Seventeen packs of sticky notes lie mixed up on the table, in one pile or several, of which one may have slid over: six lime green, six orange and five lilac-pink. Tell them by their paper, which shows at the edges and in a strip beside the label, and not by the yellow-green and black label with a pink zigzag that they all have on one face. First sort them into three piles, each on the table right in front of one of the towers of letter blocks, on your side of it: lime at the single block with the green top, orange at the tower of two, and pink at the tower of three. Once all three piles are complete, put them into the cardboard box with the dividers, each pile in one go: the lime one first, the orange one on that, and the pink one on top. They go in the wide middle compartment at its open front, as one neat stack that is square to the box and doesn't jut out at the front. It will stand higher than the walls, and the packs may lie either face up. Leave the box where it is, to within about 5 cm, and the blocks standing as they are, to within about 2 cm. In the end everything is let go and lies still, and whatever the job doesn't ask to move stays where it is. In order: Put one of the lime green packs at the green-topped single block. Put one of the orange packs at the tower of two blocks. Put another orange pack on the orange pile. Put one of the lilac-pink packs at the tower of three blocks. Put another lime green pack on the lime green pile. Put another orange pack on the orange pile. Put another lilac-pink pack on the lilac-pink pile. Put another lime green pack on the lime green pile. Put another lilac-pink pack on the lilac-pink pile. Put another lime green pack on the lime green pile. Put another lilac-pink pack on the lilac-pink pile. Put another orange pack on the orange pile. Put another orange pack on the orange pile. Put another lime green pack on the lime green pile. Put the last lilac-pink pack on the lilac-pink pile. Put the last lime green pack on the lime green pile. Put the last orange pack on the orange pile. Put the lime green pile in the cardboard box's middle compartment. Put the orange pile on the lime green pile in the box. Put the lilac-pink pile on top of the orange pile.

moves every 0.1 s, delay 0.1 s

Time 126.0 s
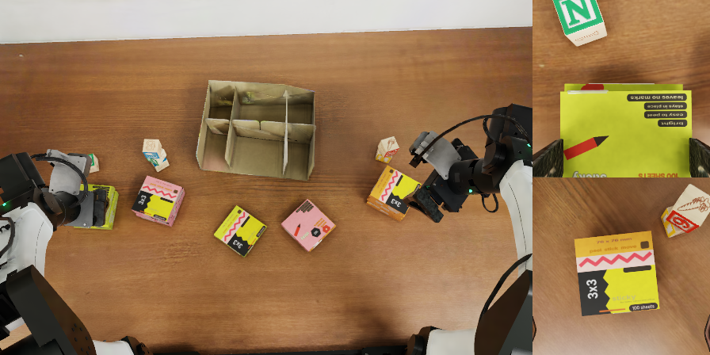C567 R574692330464589527565503576100 L413710327503590543600501490077

L499496502
L499497502
L500498501
hold
hold
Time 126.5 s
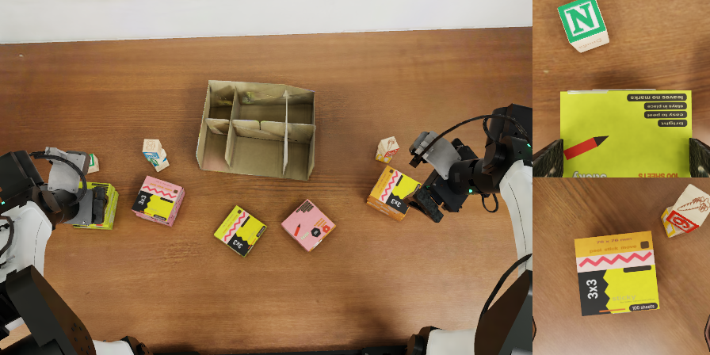C567 R574692330464589527565503576100 L412709327503590543600502490077

hold
L500500499500500500514
L500500499500500500510
L497484504503500501519
L495468508505500503512
L514459505506502503507
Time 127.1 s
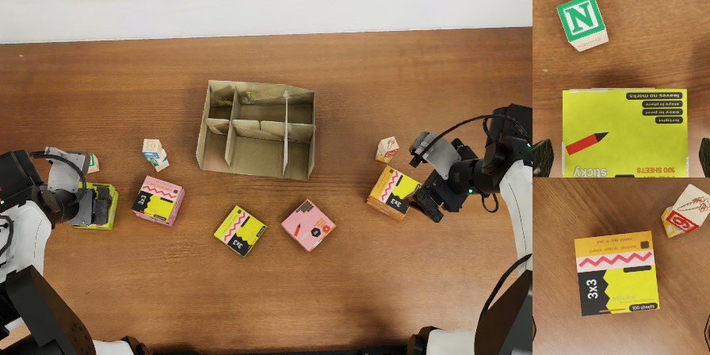C567 R574692330464589527565503576100 L412707328503590543600501490099

L534455498506504503500
L559474489502507501500
L571495483498509499500
L578516477494510498500
L577525475492510498500
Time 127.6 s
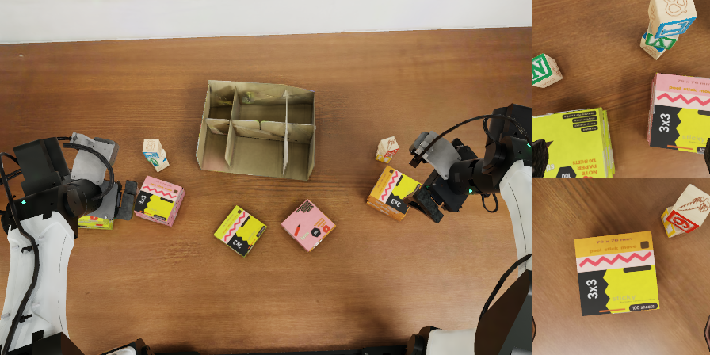C567 R574692330464589527565503576100 L432694327508587548597504476100

L575523478493511500500
L573519481495511501500
L572517483497511501500
L571515483498511502500
L571516483497511502500
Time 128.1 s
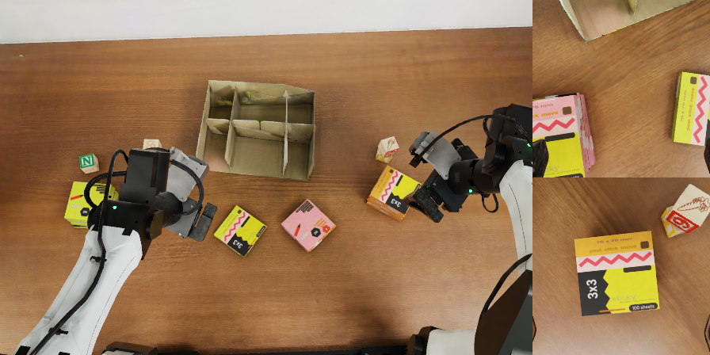C567 R574692330464589527565503576100 L472699321523589540586501448100

L571518484497510503500
L571515489498509503500
L574507496501509501500
L572508497502507501500
L568512494502507501500
